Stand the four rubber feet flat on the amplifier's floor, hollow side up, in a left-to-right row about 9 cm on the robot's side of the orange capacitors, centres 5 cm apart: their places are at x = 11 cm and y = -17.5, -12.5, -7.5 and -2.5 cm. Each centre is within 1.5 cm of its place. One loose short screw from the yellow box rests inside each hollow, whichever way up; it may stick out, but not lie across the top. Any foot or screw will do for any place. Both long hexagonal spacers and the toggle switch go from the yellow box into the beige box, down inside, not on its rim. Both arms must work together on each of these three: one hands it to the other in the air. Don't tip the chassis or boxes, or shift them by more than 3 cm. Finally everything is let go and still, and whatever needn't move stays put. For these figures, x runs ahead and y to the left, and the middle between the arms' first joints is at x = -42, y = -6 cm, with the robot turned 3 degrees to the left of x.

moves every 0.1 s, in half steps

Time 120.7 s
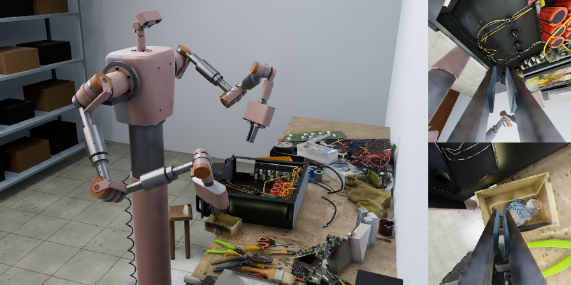C520 R502706611517592534572512432005e413668583 L537658683470593478556499417012e530623767

R498546505511486494500e477508502
R498530501505492496500e485504501
R498514501e494502500
hold
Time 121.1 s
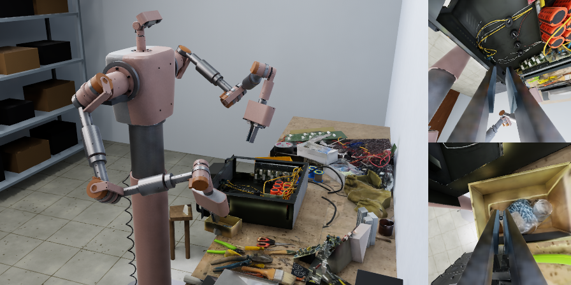C520 R502711611517591538576512436005e410669583 L537658683470593478556499417012e530623767

hold
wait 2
R501506504503502501500
R503514508
R500514506
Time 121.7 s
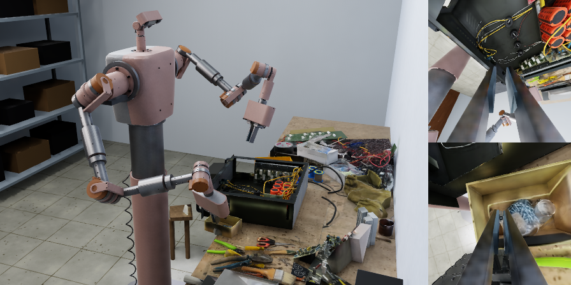C520 R502713612517591539576513436005e410669583 L537658683470593478556499417012e530623767

R499510504
R501504502500500500521
R500502500500500500521
R500502500500500500507
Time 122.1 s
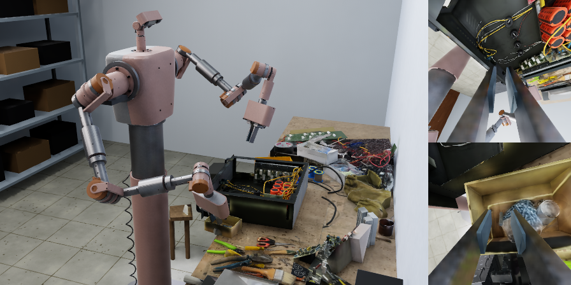C520 R502714612517590539576513436025e410669584 L537658683470593478556499417012e530623767

hold
hold
hold
R491460482
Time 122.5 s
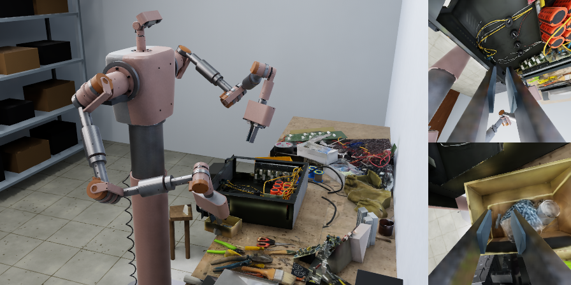C520 R501713612517591539576514436025e410669584 L537658683470593478556499417012e530623767

R485418465
R500410487506508487500
R513416519513514476500
R512422532514516474500
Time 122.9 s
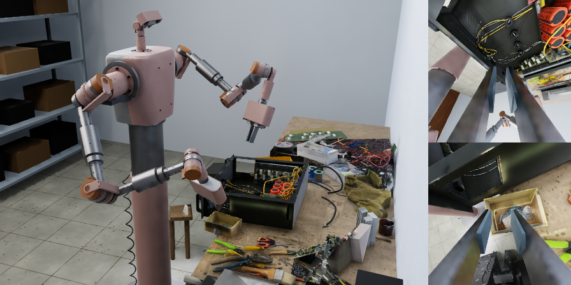C520 R502695612529586542572509431025e407668581 L537658683470593478556499417012e530623767

R512422532514516474500
R506454517509508484500
R501488504
hold
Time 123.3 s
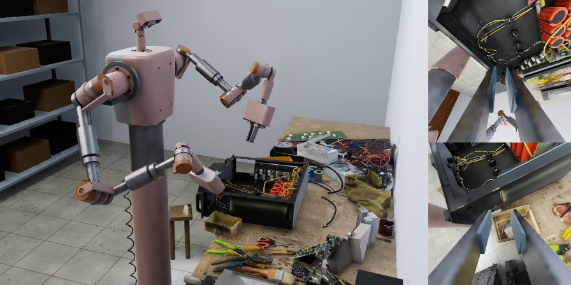C520 R503687615540580545569506428025e403670582 L537658683470593478556499417012e530623767

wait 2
Le500500500
L503500501498502501500e501500502
L505502502497506499500e501500504
L507506506497510497500e502502506
L510508509496514495500e505504509
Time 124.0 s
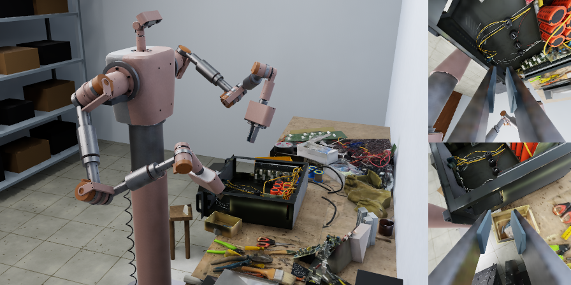C520 R503687615540580545569506428025e403670582 L538659684470593478552497414012e530623768

L512508510494516496500e507504512
L513508512493518494500e507506514
L516512515493520494500e508506516
L517514517493522492500e509506518
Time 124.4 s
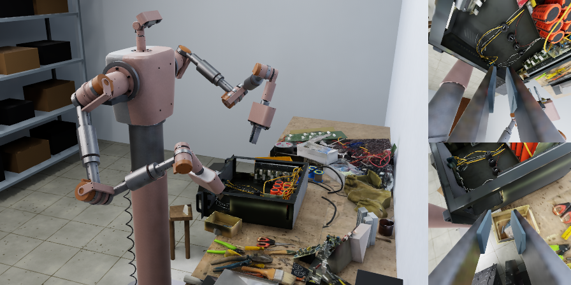C520 R503687615540580545569506428025e403670582 L541661686471593478538490408012e532624770

L520514518491524493500e508508523
L520514520491528493500e508508523
L521516522492528490500e508508523
L522518524491530488500e510510526
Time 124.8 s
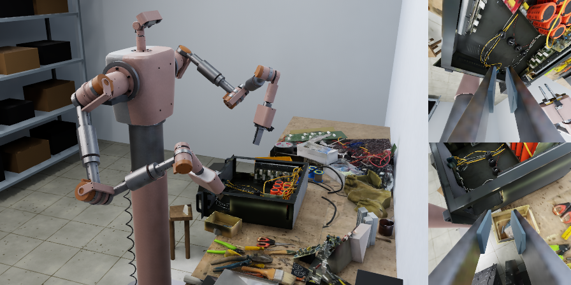C520 R503687615540580545569506428025e403670582 L545664691473594478516482403012e534626775

L522518526490534489500e510508528
L525520527490534489500e511508530
L526520529490536489500e511508530
L524520532491538488500e509508531
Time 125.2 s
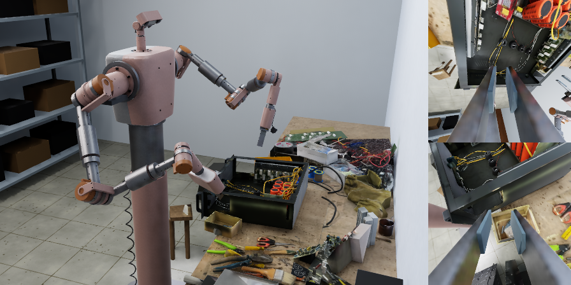C520 R503687615540580545569506428025e403670582 L550668696475594478487474404012e536628781

L523520534491538488500e509508531
L523522534491540488500e508510533
L523522534491542488500e509508535
L521522535491542486500e509508537
